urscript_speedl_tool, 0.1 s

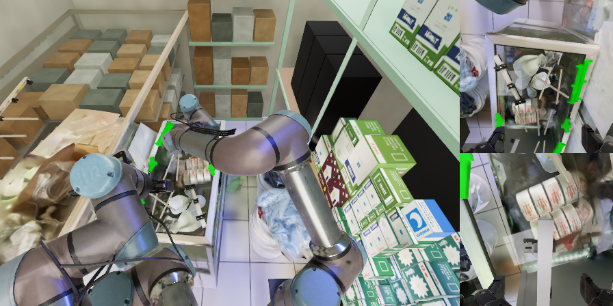R -133 845 849, 9 95 30, -96 0 29, 88. L -228 583 367, -2 88 47, -100 0 -4, 88. Camera 894, 1 75 66, 100 -1 0

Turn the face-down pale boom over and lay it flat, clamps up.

speedl(in_tool([0.002, 0.005, 0.032, 0.00, 0.00, 0.00]), a=5) # right
rq_move(116) # right
speedl(in_tool([0.000, 0.000, 0.000, 0.00, 0.00, 0.00]), a=5) # left
rq_move(0) # left
